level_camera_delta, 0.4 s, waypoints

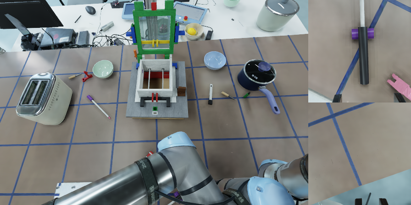R 737 456 -232, 1 100 -3, 95 -2 -31, 20. L 146 624 -80, -15 99 -8, -49 0 87, 55. Camera 795, -5 91 41, 100 6 0

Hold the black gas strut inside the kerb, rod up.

R500500500500500500499 L453615474500500500482
